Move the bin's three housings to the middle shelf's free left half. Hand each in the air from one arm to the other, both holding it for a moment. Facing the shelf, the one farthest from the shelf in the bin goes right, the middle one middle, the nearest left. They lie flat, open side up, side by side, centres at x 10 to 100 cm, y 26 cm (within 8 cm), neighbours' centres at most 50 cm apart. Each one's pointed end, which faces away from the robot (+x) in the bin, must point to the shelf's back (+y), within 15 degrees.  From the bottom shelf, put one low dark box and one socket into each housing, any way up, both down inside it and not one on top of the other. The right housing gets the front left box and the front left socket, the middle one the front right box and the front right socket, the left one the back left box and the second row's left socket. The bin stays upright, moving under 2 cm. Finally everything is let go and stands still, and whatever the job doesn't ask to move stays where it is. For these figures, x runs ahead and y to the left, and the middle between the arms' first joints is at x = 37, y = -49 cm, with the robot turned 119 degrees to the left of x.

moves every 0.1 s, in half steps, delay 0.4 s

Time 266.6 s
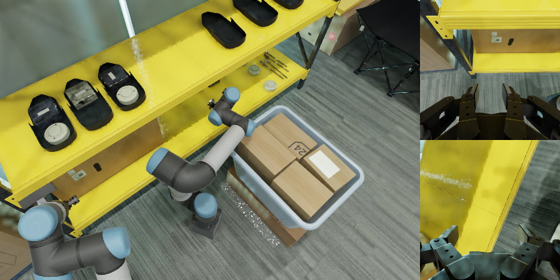C559 R507821491478593530582534454085 L375725321468587538577500563035

R562576611481520447500
R564564610484520441500
R564556610487522441500
R564548607491522440500
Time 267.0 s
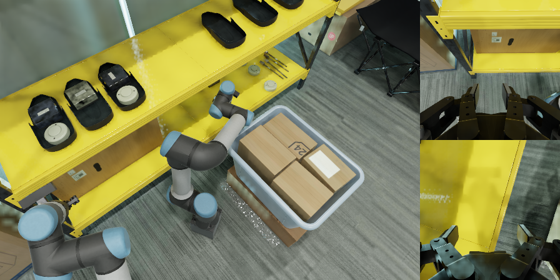C559 R519840512503598521580510441085 L375725321468587538577500563035

R565542606494522440500
R568536606498522439500
R571534606501522439500
R578530611509524442500
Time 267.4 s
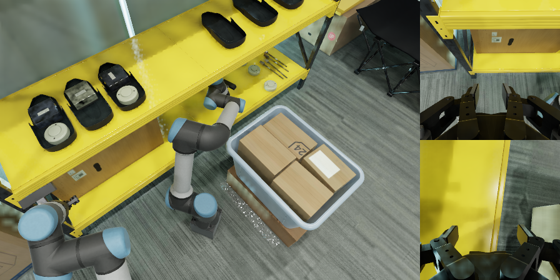C559 R530850531541591509569476431085 L375725321468587538577500563035

R583530611515526443500
R593528613523526451500
R599528610527524459500
R606528603536518477500
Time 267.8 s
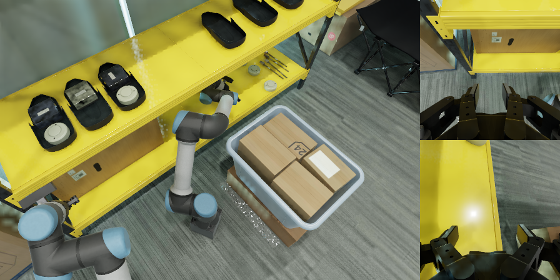C559 R542855548569572502548456424085 L375725321468587538577500563035

R612528598540512487500
R617528588542504504500
R619528581542498513500
R605524566537492520500
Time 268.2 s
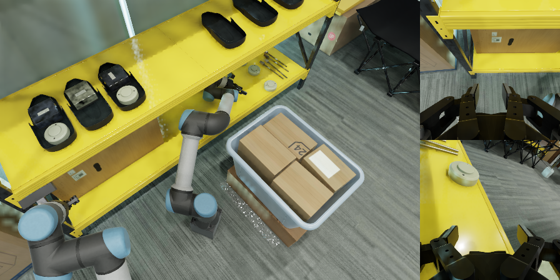C559 R559859568587549499523458412085 L375725321468587538577500563035

R591522557532490520500
R566518539521492516500
R550516527517494512500
R525512512508496506500
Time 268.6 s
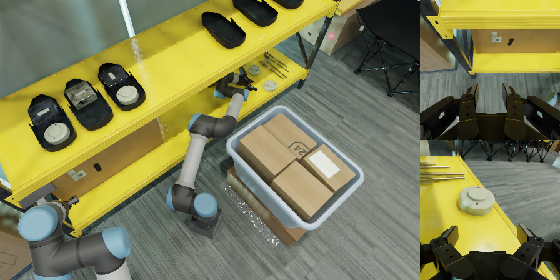C559 R579863583586550510521483404085 L375725321468587538577500563035

R511510506
R503508500
R501508499
R501508499
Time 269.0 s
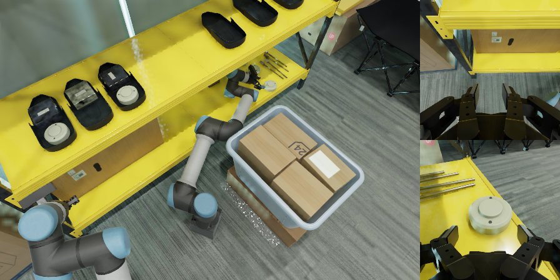C559 R591865591580556522527499404085 L375725321468587538577500563035

R501506499
hold
R500504500
hold
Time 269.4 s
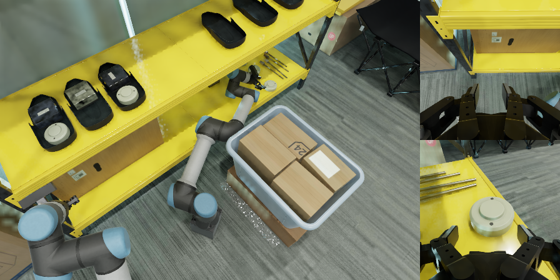C559 R591865591580556523527500404085 L375725321468587538577500563035

hold
hold
hold
R516516499502498496500
R531530498502496493500
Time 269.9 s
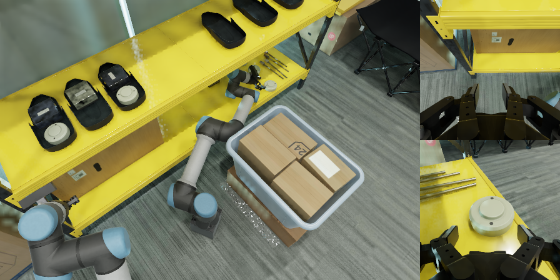C559 R591866591580556523527500404085 L375725321468587538577500563035

R544540500502494490500
R545538502502494490500
R538524503502494493500
R531512504502494496500
R525502507501492499500
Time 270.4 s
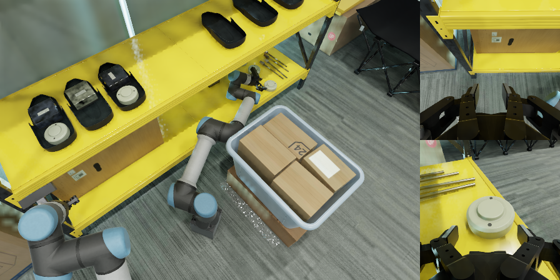C559 R596870591581553525529500404085 L375725321468587538577500563035

R524500508501492501500
R515500505501494501500
R507500502
hold
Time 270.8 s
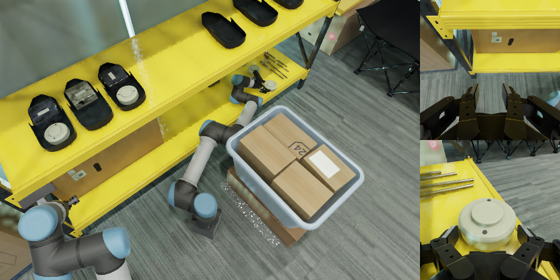C559 R602873591582550528533499406085 L375725321468587538577500563035

hold
hold
R500500500500500500460
R500498500500500500460
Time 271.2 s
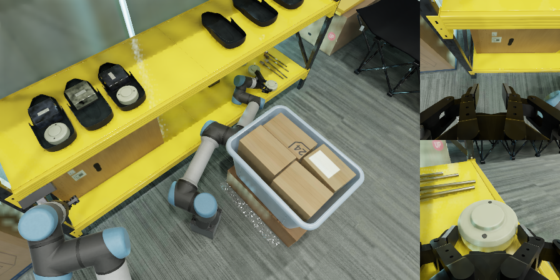C559 R604873592581550531535500406085 L375725321468587538577500563035

R500500500500500500460
R500500500500500500460
R500500500500500500460
hold
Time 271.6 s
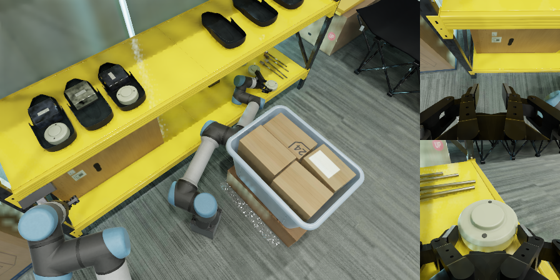C559 R604873592581550531535500406084 L375725321468587538577500563035

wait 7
R489482497499504501490
R476462495497508503490
R459444489497512503490
R452436487496514501490
R425442472488516492490
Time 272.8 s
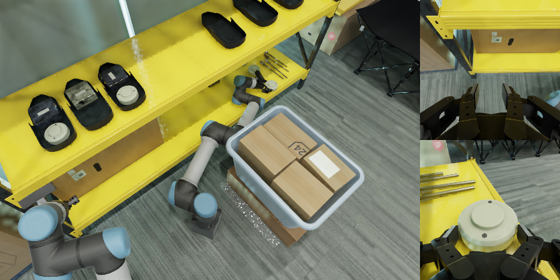C559 R604873592581550530535500406083 L375725321468587538577500563035

R404448461481518485490
R379458443473514479490
R372458436471512480490
R370460424468502489490
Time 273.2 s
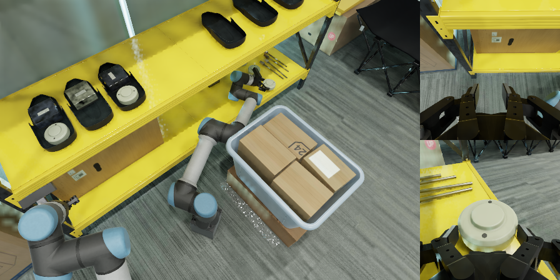C559 R596865589583552521527496404083 L375725321468587538577500563035

R374458420469496499490
R382458410470486514490
R386458406472482523490
R394460397477476537490
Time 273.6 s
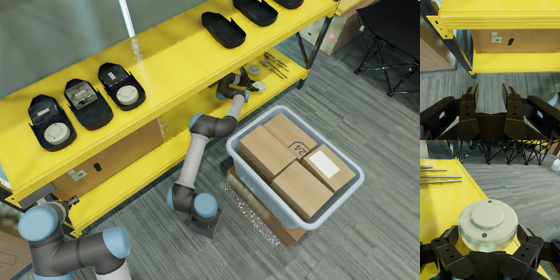C559 R573861577589545505518475405083 L375725321468587538577500563035

R398460393481474545490
R405458386488470555490
R411454383492470559490
R420448381500470562490
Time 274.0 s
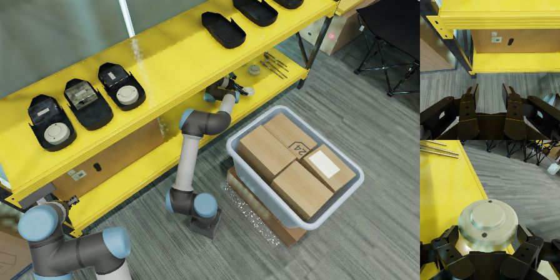C559 R553857560582557504532460414083 L375725321468587538577500563035

R423442381505470564490
R430434383513472564490
R432428383517474563490
R439420384520478557490
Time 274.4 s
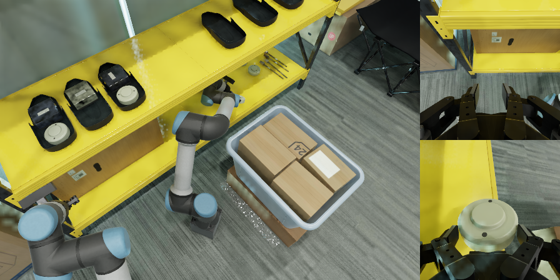C559 R538852542558581511557469424083 L375725321468587538577500563035

R441414386522478553490
R446406392520480542490
R449402392517482533490
R455396395512484519490
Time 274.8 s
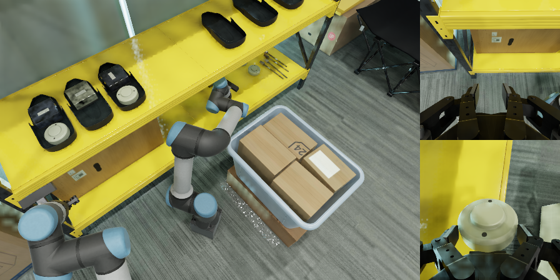C559 R524840518514596526576506436083 L375725321468587538577500563035

R455394395511484512490
R457392398508484500490
R459394399507482493490
R460392401503480483490
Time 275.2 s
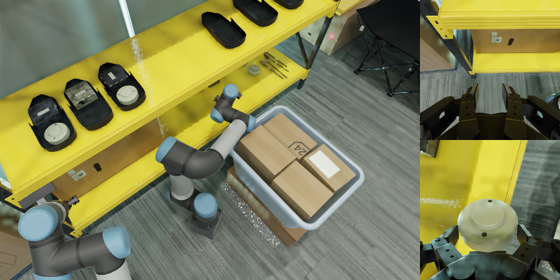C559 R515823498488593536579531446083 L375725321468587538577500563035

R460390404502480476490
R460384406500478467490
R458384408500474462490
R458380411499470457490
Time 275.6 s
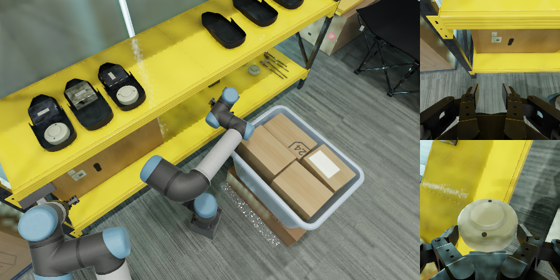C559 R507805480486592538585531457083 L375725321468587538577500563035

R457380412499470455490
R454376418499468452490
R451376420501468450490
R446374424503466453490
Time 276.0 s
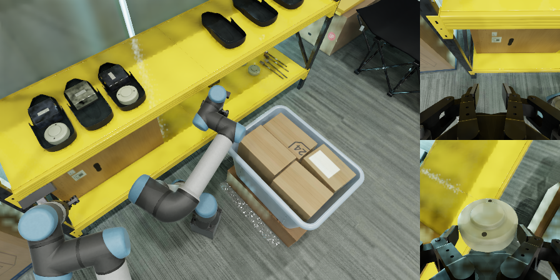C559 R501788465498593536594514468083 L375725321468587538577500563035

R443374427505466455490
R438374432509464459490
R432376435513464461490
R420380440517464468490
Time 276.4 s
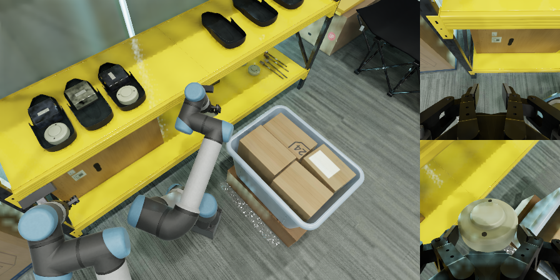C559 R491764449521591537598482490083 L375725321468587538577500563035

R413382444519462474490
R403390451522462485490
R394398456524462494490
R381412460524466508490
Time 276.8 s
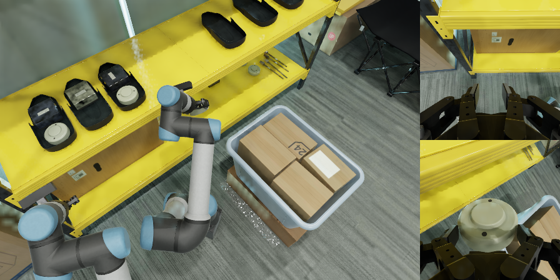C559 R479743438532582548590458510083 L375725321468587538577500563035

R374418464522466515490
R367432468517468525490
R362438469516468529490
R357452469510470534490
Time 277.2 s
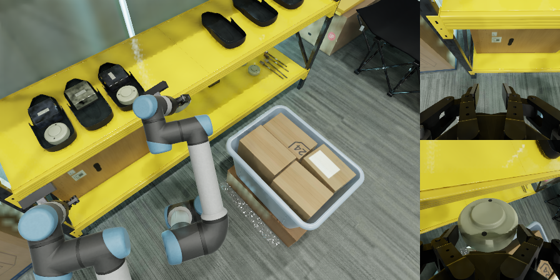C559 R463726431525573563584451523083 L375725321468587538577500563035

R355456467506472536490
R353468467497474535490
R353472467494474535490
R354482469492476532490
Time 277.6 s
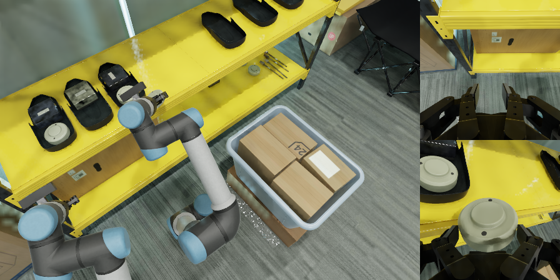C559 R435714424497567574585463537083 L375725321468587538577500563035

R358486468489476529490
R377492470488480525490
R393492473489482521490
R426494482492490515490
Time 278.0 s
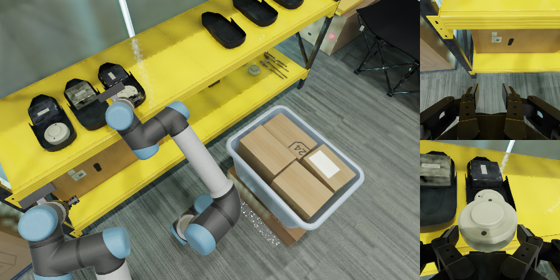C559 R412710419474566570584480550083 L375725321468587538577500563035

R445492485494492511490
R475494491497496506490
R489494494
R500494497
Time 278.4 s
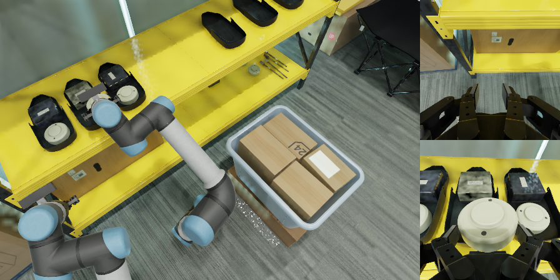C559 R388709414456566561579497561083 L375725321468587538577500563035

R501494499
R501494499
R500494497
R500494497
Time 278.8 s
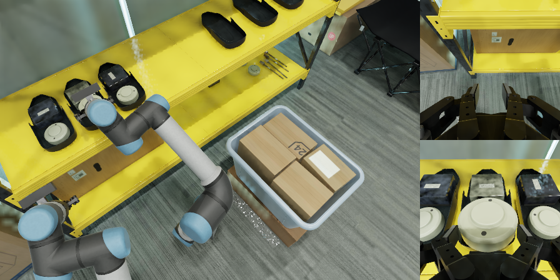C559 R385709414453566559578500563083 L375725321468587538577500563035

R501496499
hold
hold
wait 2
R490516510
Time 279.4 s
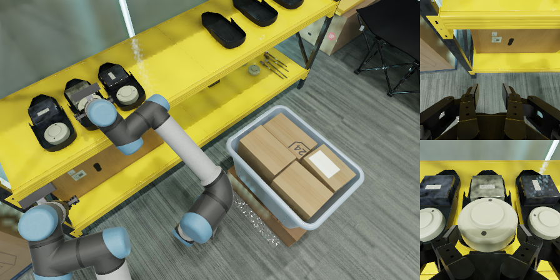C559 R385709413453566559578500563083 L375725321468587538577500563035

R481532520
R468554533
R463564540500502500490
R468564533
R478556526
R487550515
R491546511
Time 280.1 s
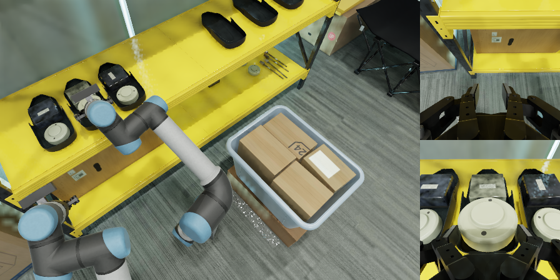C559 R381716418453565559578500562082 L375725321468587538577500563035

R495542507
R497538506
R498524504
R500510500
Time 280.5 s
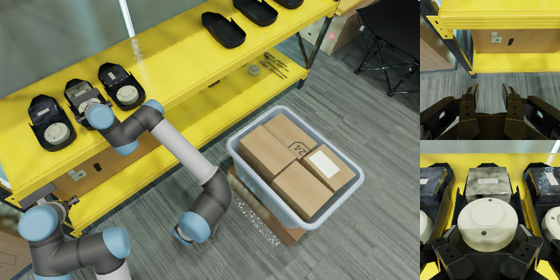C559 R377725421453565559579500562082 L375725321468587538577500563035

R501502499500500500514
hold
hold
hold
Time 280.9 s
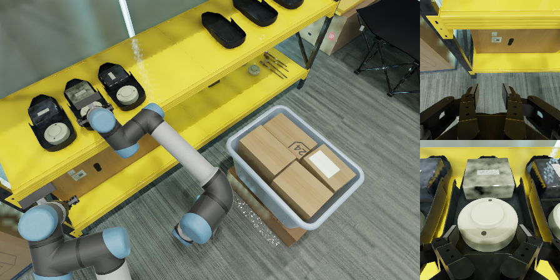C559 R377730422453565559579500562082 L375725321468587538577500563035

hold
hold
hold
hold
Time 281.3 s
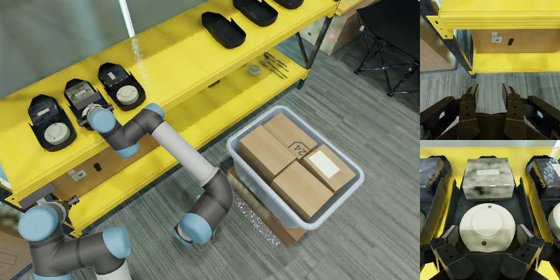C559 R377730422453565559579500562085 L375725321468587538577500563035

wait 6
R506484495
R510468488
R518444478
R521432473
R528428466496500498500
R533432462492500494500
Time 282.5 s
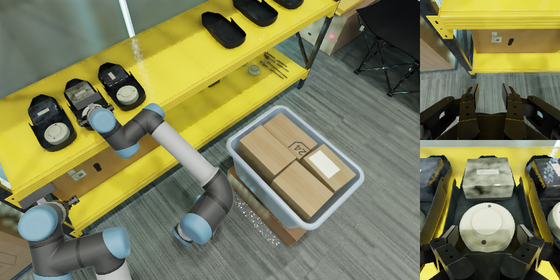C559 R378728421453566559579500562085 L375725321468587538577500563035

R537444458489498491500
R536454459488496490500
R527468467489498491500
R519476477492498494500
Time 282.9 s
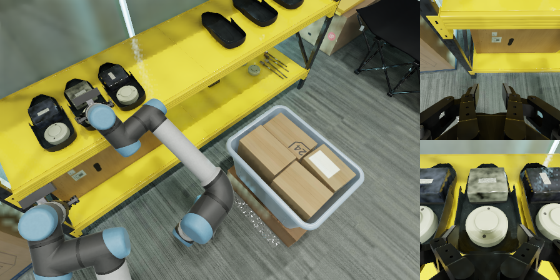C559 R383716415454568558579500562085 L375725321468587538577500563035

R508488488
R502496496
hold
hold
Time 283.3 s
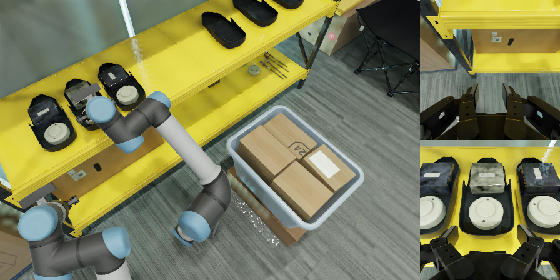C559 R389709409458574553578500563085 L375725321468587538577500563035

hold
hold
hold
hold
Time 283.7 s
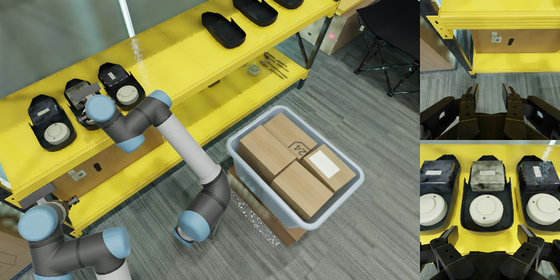C559 R389709408458574552577500563085 L375725321468587538577500563035

hold
hold
hold
hold
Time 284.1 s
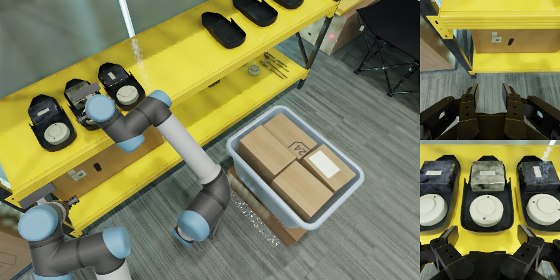C559 R389709408458574552577500563085 L375725321468587538577500563035

hold
hold
hold
hold
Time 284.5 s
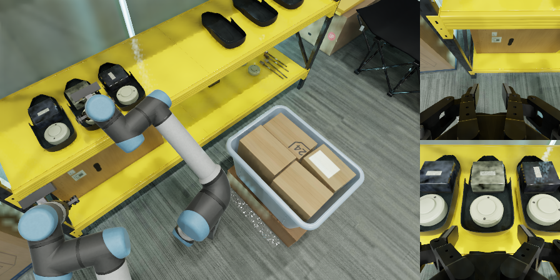C559 R389709408458574552577500563085 L375725321468587538577500563035

done
